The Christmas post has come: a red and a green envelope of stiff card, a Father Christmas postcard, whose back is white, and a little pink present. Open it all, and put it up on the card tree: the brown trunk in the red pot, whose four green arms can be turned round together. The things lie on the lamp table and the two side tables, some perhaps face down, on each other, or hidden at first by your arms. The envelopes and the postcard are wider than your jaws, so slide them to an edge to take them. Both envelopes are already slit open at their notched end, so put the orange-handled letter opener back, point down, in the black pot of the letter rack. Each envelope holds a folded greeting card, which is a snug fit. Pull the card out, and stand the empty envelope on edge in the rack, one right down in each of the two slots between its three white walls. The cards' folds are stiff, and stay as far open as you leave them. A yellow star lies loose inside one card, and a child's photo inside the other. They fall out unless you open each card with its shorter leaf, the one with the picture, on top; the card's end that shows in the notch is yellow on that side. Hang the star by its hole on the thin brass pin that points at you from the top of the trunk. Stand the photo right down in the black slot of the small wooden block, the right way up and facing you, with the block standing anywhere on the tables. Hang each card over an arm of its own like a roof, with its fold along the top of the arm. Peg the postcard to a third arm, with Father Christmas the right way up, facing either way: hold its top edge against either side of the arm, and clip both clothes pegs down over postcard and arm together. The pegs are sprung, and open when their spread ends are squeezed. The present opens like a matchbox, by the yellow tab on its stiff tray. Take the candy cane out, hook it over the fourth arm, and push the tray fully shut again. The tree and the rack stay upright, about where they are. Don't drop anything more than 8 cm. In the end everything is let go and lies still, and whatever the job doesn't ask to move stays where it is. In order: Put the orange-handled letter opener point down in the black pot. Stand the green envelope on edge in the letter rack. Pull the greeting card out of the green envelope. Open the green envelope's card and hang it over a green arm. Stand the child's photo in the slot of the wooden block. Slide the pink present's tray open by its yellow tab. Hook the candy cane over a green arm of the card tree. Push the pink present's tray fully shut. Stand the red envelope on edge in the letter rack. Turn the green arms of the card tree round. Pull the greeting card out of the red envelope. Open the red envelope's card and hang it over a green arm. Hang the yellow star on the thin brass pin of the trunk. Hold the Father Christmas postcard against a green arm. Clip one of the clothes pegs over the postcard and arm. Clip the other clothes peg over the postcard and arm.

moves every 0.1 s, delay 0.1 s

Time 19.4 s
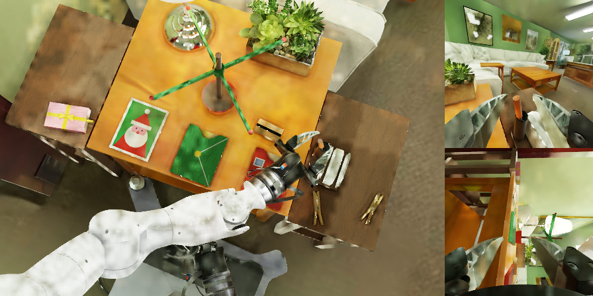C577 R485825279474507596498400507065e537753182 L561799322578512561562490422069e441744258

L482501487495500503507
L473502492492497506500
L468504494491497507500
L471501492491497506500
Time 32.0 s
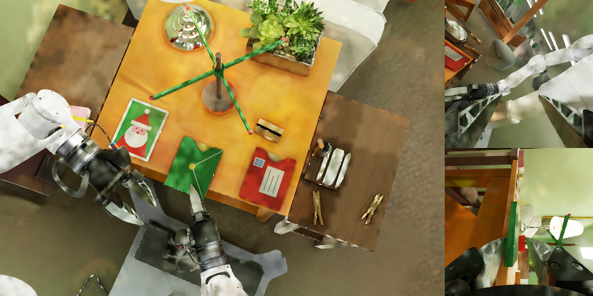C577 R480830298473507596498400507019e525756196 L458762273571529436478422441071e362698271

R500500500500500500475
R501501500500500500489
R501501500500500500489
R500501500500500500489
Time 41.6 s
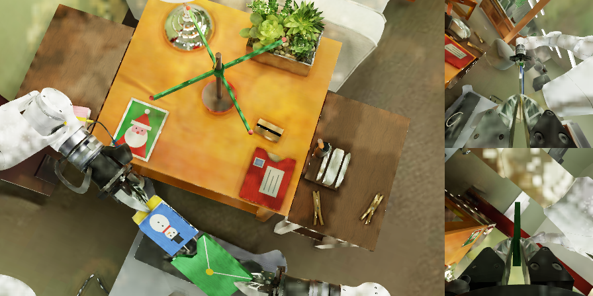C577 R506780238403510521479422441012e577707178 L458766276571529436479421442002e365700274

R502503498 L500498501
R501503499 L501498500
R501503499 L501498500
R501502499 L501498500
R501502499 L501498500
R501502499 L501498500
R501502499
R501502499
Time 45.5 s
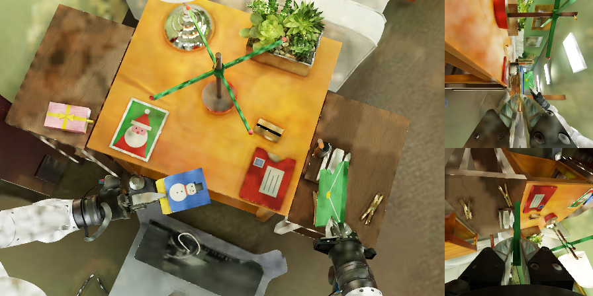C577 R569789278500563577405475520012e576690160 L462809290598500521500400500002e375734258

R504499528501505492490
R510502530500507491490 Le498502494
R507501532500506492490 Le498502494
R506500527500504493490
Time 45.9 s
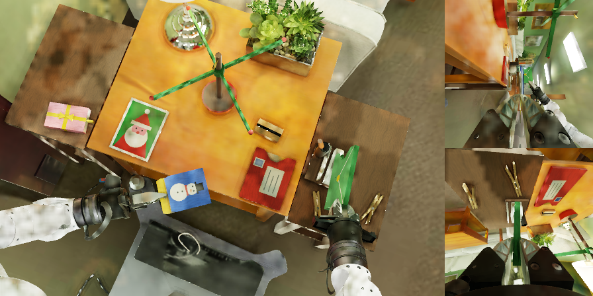C577 R573790288514563576405487529012e578697168 L462809290598500521500400500002e375734258

R504500523501503494490
R504499519501503495490
R503499516501502496490
R503499513501502497490
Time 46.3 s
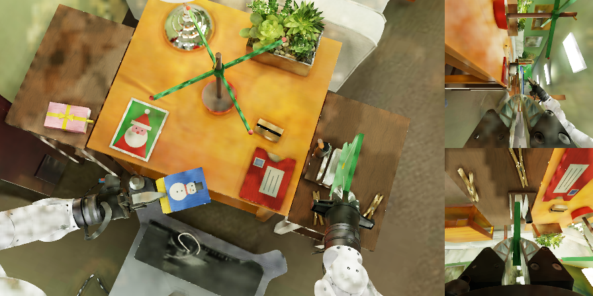C577 R575791295523562575406494533012e578702175 L462809290598500521500400500002e374734257

R503499511500502498490
R502499510500501498490
R502498510501501498490
R502498508501501498490
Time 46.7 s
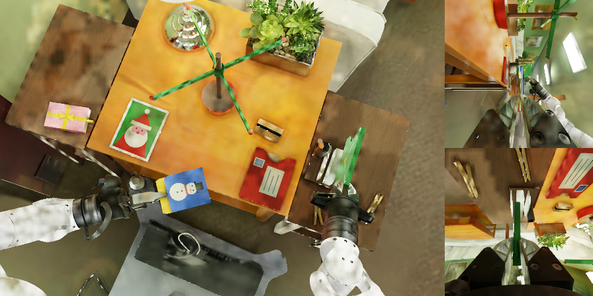C577 R575791298526561575406497535012e578704178 L462809290598500521500400500002e374734257

R502498508501501498490
R502498507
R501498505 Le498502495
R501497503 Le498502495
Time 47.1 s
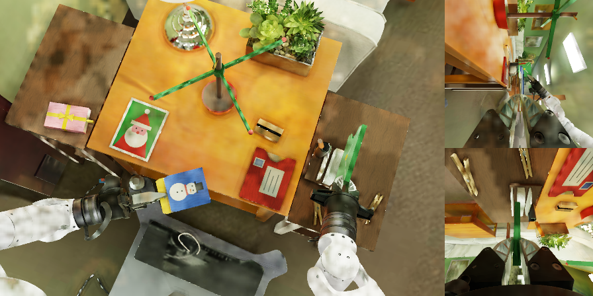C577 R576791299527561575407498536012e578705180 L462809289598500520500400500002e374734256

R501497503
R501497503
R500498502
R500498502
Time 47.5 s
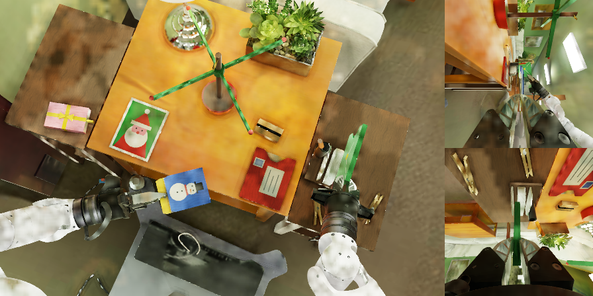C577 R576791300527561575407498536012e578705180 L462809290598500521500400500002e374734256

R500498502
R500498502
R500498502
R500498502
R500498502
R500499501
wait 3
R490504500500501499490
R482507501
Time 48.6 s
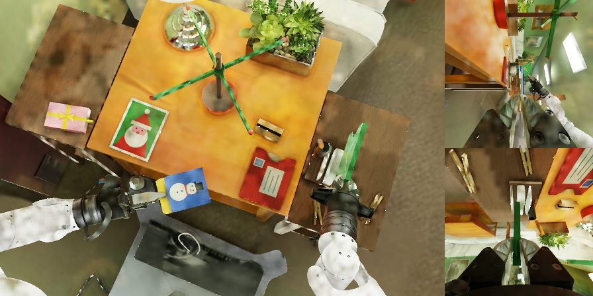C577 R576790300529560575407499537012e578706181 L462809290598500521500400500002e374734256

R475510501499499500490
R481508500
R488505500
R493506499
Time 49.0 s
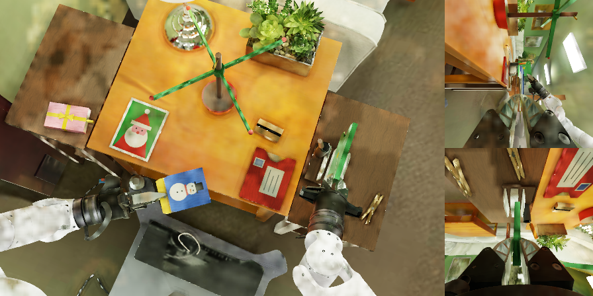C577 R569793301529560574407500536012e577709184 L462809290598500521500400500002e374734256

R496508499
R498508498
R499504498
R499502499
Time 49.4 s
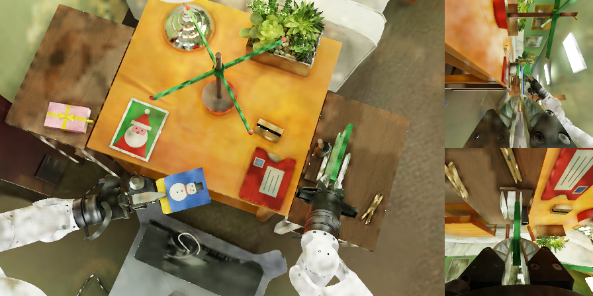C577 R568795301529560575407500536012e577710185 L462809290598500521500400500002e374734256

R499504499
R499507499
R499508499
R499508499
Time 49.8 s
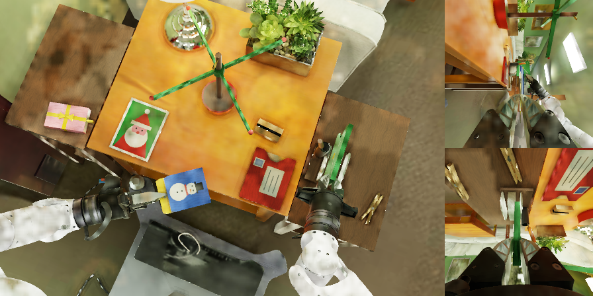C577 R568796301529560575407500536012e577710185 L462809290598500521500400500002e374734256

R499508499
R499507498
R500505498
R500503499
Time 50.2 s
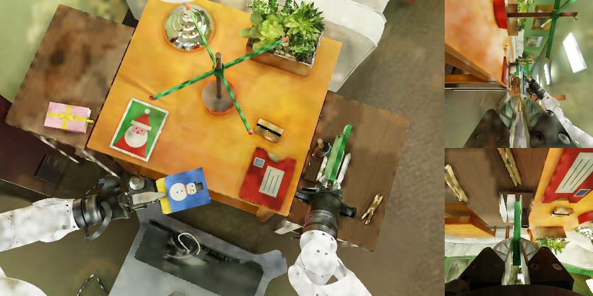C577 R568798301529560575407500536012e576711186 L462809290598500521500400500002e374734256

R500502499
R500502498
R500502498
R500502498
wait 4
R500508500
R500515500
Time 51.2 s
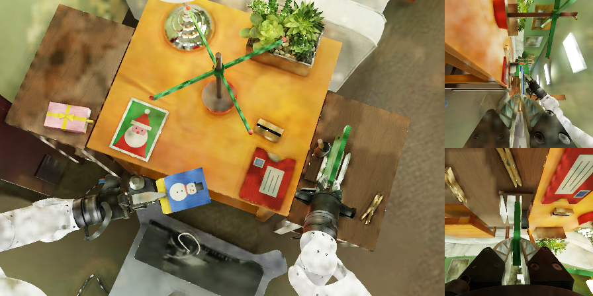C577 R568800301529560575407499536012e576712186 L462809290598500521500400500002e374734256

R500512499
R500511499
R500511501
R500513500
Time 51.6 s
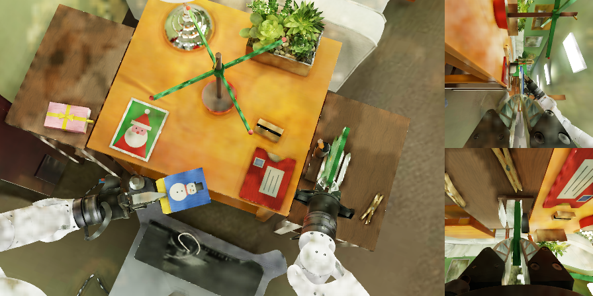C577 R568805301529560575407500536012e575714187 L462809290598500521500400500002e374734256

R500507500
R499506500
R499506500
R499507500
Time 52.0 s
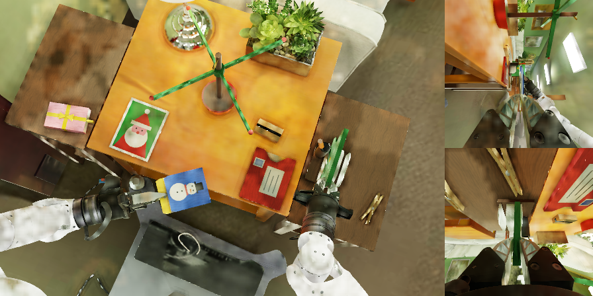C577 R568807301529560575407500536012e575715188 L462809290598500521500400500002e374734256

R500507500
R500507500
R499506500
R499503500
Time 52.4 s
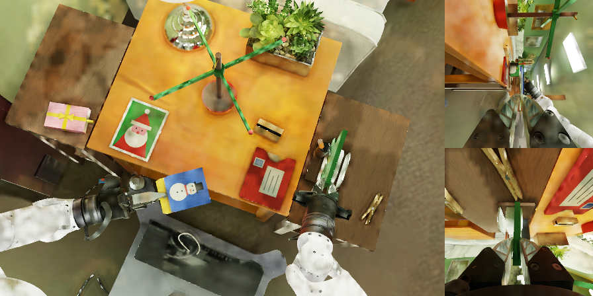C577 R568810301529560574407500536012e574716189 L462809290598500521500400500002e374734256

hold
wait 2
R500500501500500500514
R500500501500500500509
R500500501500500500507
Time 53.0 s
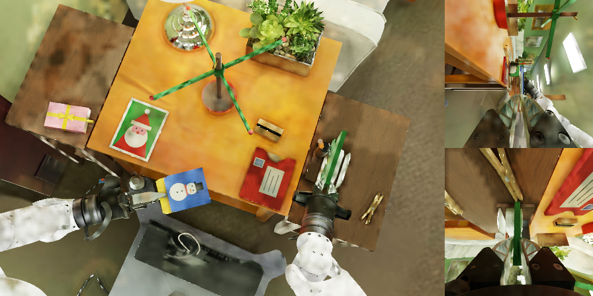C577 R568810301529560574407500536021e574716189 L462809290598500521500400500002e374734256

hold
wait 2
R497487494
R495473487
R496478491
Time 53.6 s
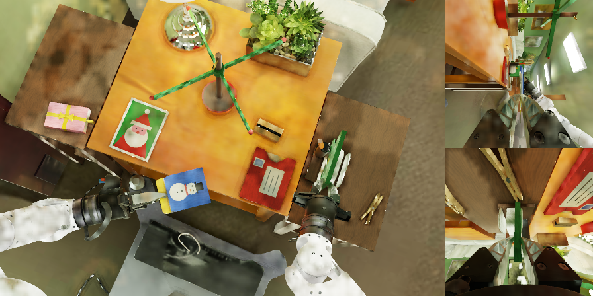C577 R567805298529561574407500536021e575714186 L462809290598500521500400500002e374734256

R493479492500500501540
R489475489499501502540
R476478491497504506540
R466487494495507509540
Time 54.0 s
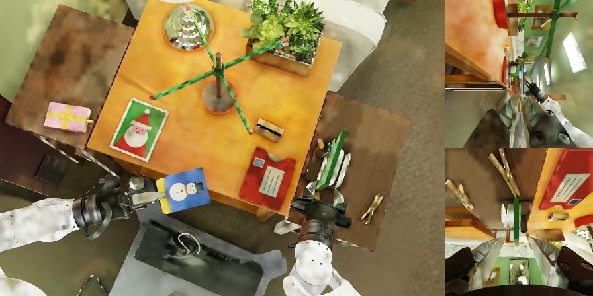C577 R564798293530564571408498540066e576711184 L462809290598500521500400500002e374734256

R463492499495506509540
R464493500495506509526
R463494500495507509511
R463494501496506509500
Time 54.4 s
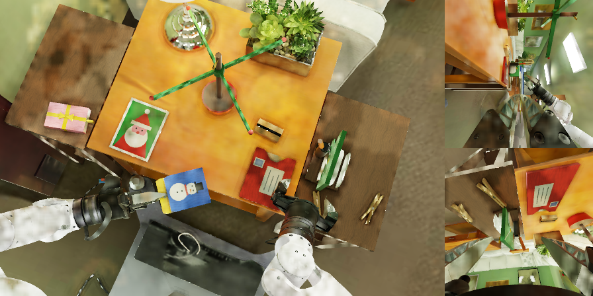C577 R550797292528573562414491551108e575714189 L462809290598500521500400500002e374735255

R462495502495507509500 Le498502495
R463496501494508509500 Le498502494
R462494503496507509500
R463496502496508508500
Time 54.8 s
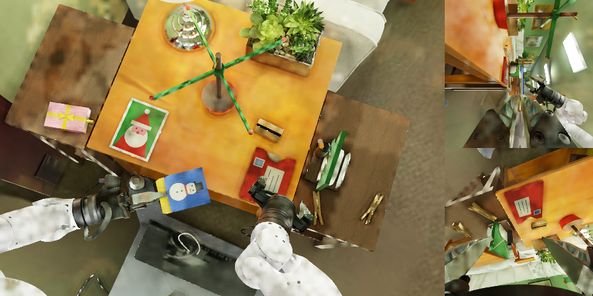C577 R535796291525582551423485563108e571720200 L462809290598500521500400500002e373735254

R461497502494508509500
R462498503494508509500
R466497504495509508500
R463499502494509508500e483501534
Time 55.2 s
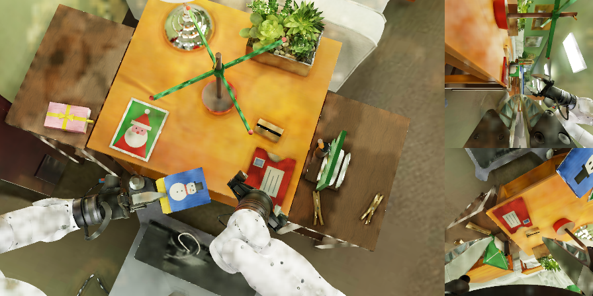C577 R520796291520589540435482573108e564724211 L462809290598500521500400500002e373735254

R464499502495508507500e484496535
R466498504495508506500
R464500501493509507500
R463499503494509507500e482486536
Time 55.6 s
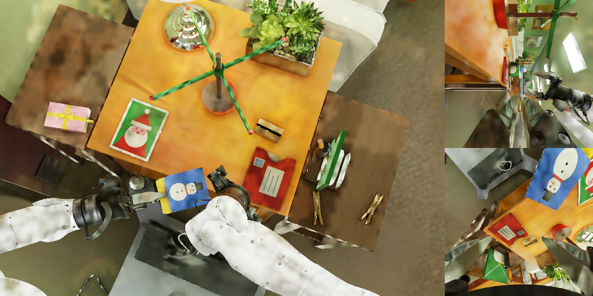C577 R505796291515595529447483583108e557723224 L462809290598500521500400500002e373735254

R466499504494508505500e482482536
R466499503493508505500
R465499503494509506500
R464499501493509506500
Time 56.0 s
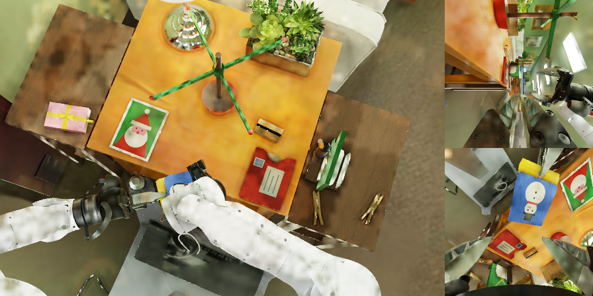C577 R493796291510598519458487590108e549719234 L462809290598500521500400500002e373735254

R463499500493509505500e474489525
R466498502494508504500 Le499502495
R479499502496505503500 Le499502494
R483500500496505503500
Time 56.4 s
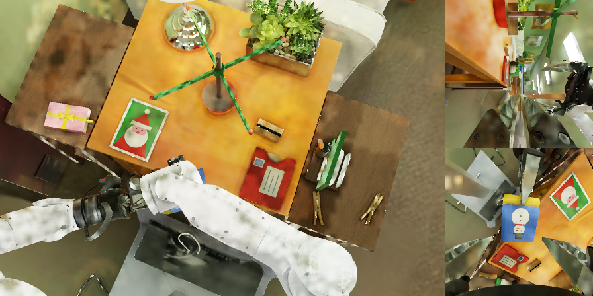C577 R480796292505599510468492594108e541717242 L462809289598500520500400500002e373735253

R483500499496505503500e488487513
R481499499496504502500e488483514
R490498503498503500500
R490500501498503501500
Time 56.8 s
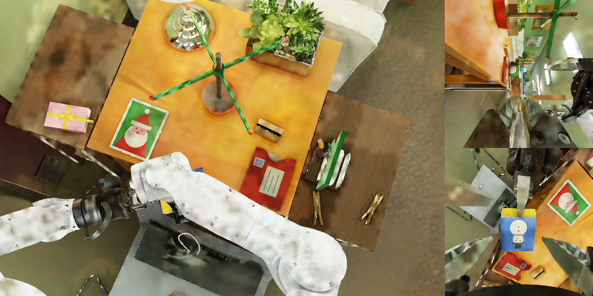C577 R473795291502600504475497597108e536714246 L462809290598500521500400500002e373735253

R492500500498503501500
R492500499e495486508
R492500498498501501500e496482509
R497499503500501500500
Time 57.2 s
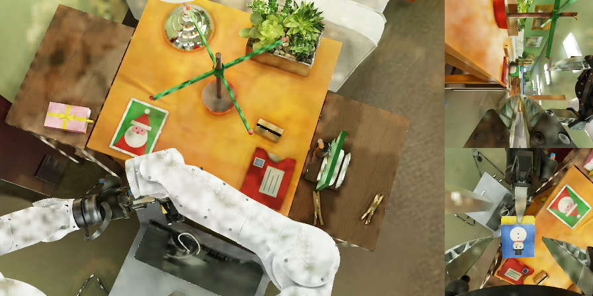C577 R469795290500600501477499597108e534712248 L462809290598500521500400500002e373735253

R496500501499502500500
R496500500
R497500499e498490504
Re500490503
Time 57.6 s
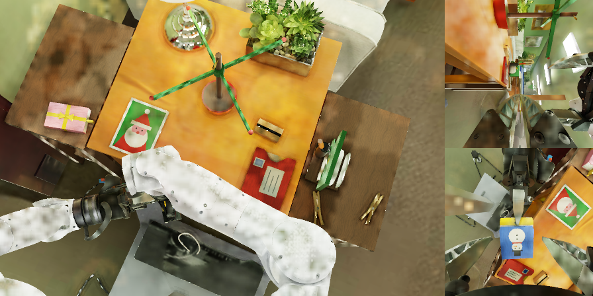C577 R467795290499600499479500598108e532709249 L462809290598500521500400500002e373735253

R503500502
hold
hold
hold
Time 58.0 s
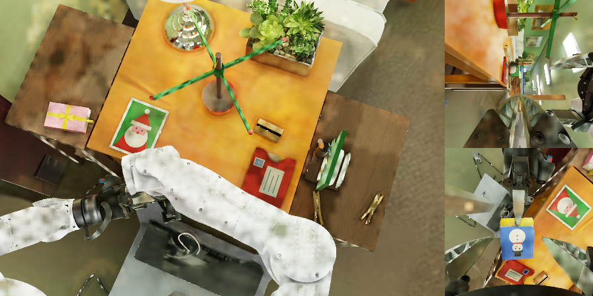C577 R468796291500600501479500598108e532708250 L462809290598500521500400500002e373735253

R500511500
R500520501499499500500
R500519499
R500515500499499499500e495498502
R500514500e495496503
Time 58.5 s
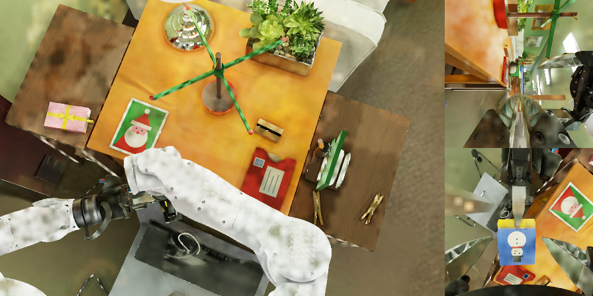C577 R468803291500600499477501597108e530710250 L462809290598500521500400500002e373735253

R502513501500498499500
R502511500
R500508499
R500507499
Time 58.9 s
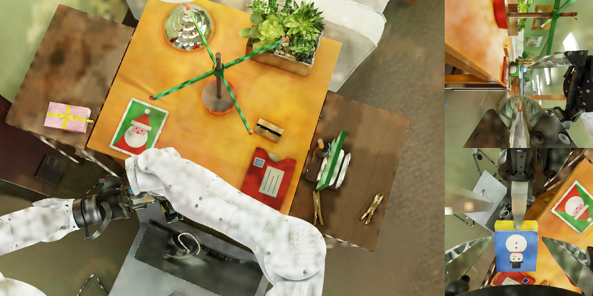C577 R468806291501600499476501597108e529710250 L462809290598500521500400500002e373735253

R499507500
R500507499e497498502
R500507499e497497502
R502506501
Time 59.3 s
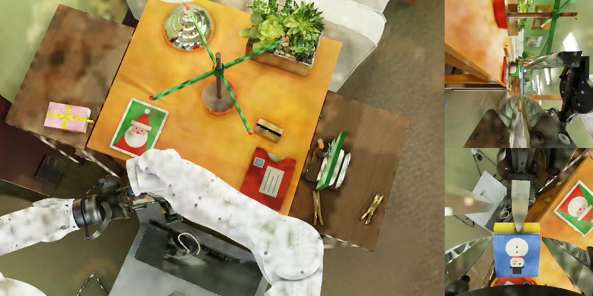C577 R468809291501600499476501597108e529710250 L462809290598500521500400500002e373735253

R501504500500500499460
R499502499500500500460
R499501500500499500460
R499501500500499500460
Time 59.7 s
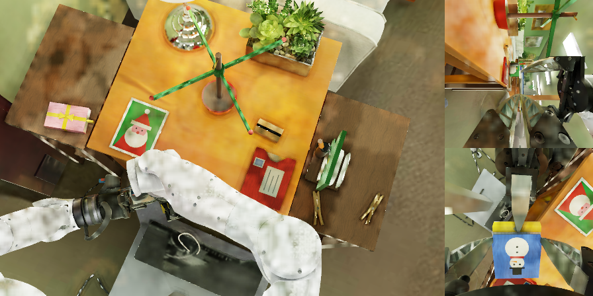C577 R468809291501600499476501597095e529710250 L462809290598500521500400500002e373735253

R499500500500500500460
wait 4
R499494500498500508490
R499489500496500515490
R500485501495500519490
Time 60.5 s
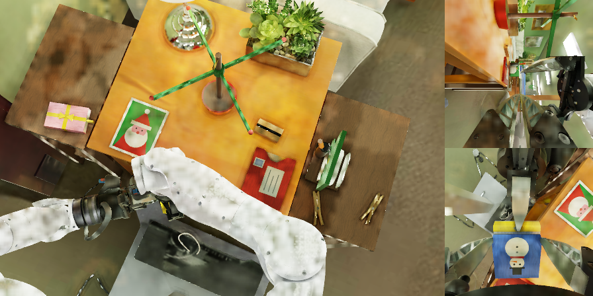C577 R468807291491600496476502597095e533711248 L462809290598500521500400500001e373735253

R501485501496501519490
R502485501496501519490
R503485501496501519490
R504485502495501519490
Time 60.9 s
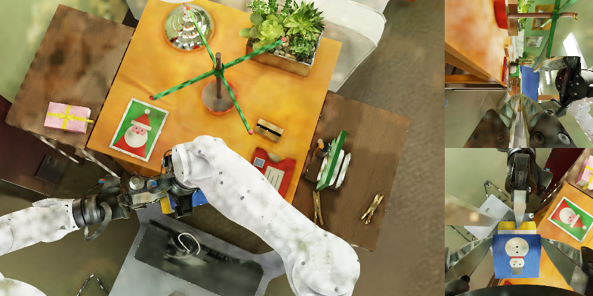C577 R469802291466593490475501597095e544713242 L462809290598500521500400500001e373735253

R505486502495501519490
R505487503495501519490
R506487503495501519490
R507488503495501518490
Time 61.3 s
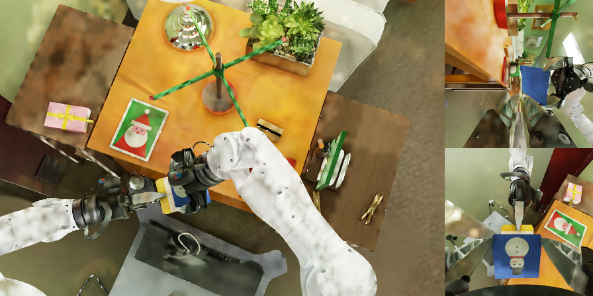C577 R472796292440578483475502597095e549717236 L462809290598500521500400500002e373735253

R507488503495501518490
R508489503495501519490
R509490504495501519490e494504502
R507493503496501514490e492501505
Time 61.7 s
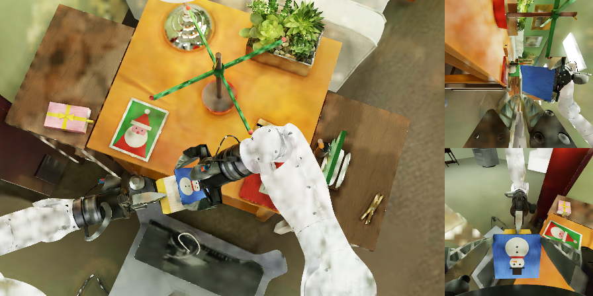C577 R476792293422559479475502597095e548719236 L462809290598499521499400500002e373735253

R505496503498501509490
R504496502498500508490
R504496502498500509490
R503497502498500507490
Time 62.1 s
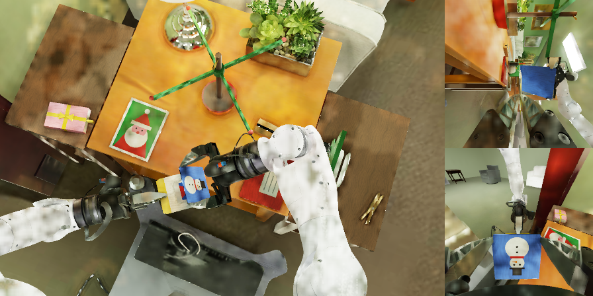C577 R478790293416550478475501597095e546720237 L462809290598499521499400500001e373736253

R500498502499501503490e496497504
R499499501e501495502
hold
hold
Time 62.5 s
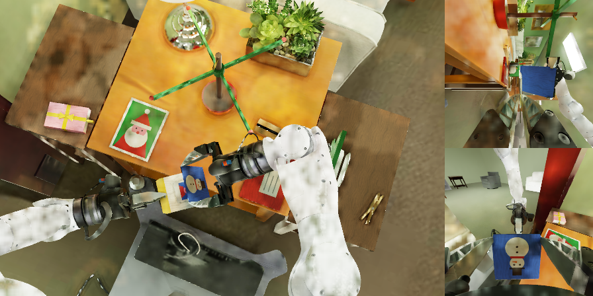C577 R478790294415548478476502597095e544720238 L462809290598500521500400500001e373736253

R499498500
R499498500
hold
hold
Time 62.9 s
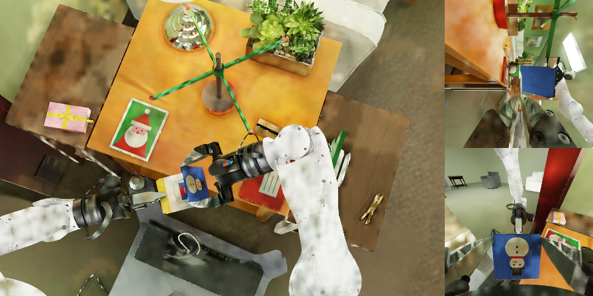C577 R478790293415548478476502597095e544720238 L462809290598500521500400500001e373735253

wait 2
L500500500500500500536
L500500500500500500536
L500499500500500500526
L500499500500500500507
hold
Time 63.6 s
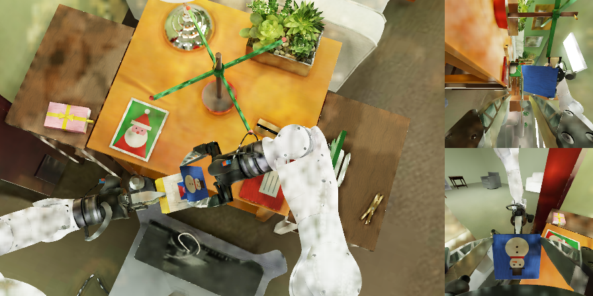C577 R478789293415547478476502597095e544720238 L462809290598500521500400500036e373735253

hold
hold
L490500496499499500540
L480500492498499501540
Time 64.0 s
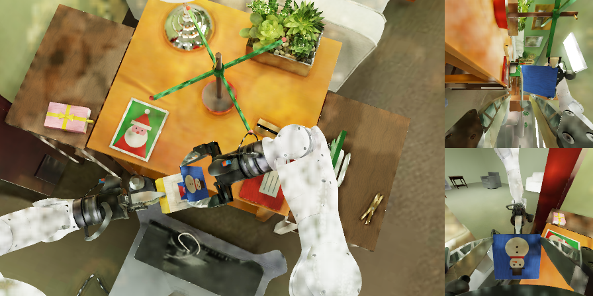C577 R478789293415548478476502597095e544720238 L461809289598500521500400501050e371734252

L487500484491498505528
L501498480486497508509
L512493474483498507500
Re500493504 L513492474483497507500
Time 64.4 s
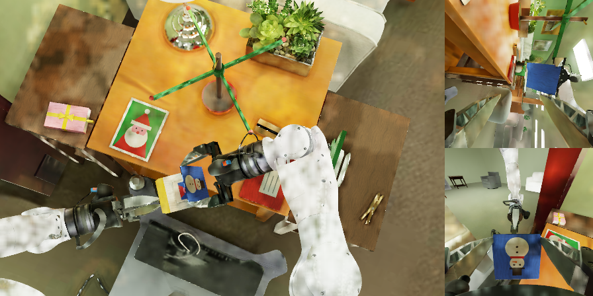C577 R478790293415548478476502597095e544720239 L459810283596515524510402518078e363726251

Re500492505 L513492477483496507500
R503503499 L513493479483496506500
R501501499 L512493482483495506500
R500500500 L512494483483494507500
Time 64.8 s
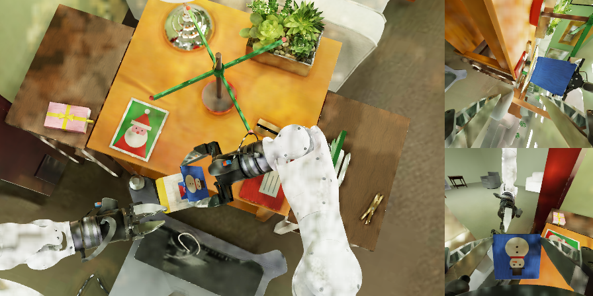C577 R478790294415548478476502597095e544718239 L463809274591534525520413545078e357715251

L511493485483494506500
L511492488484493505500e493487497
L510493492484492506500e494489497
Re500493504 L510493492484492505500
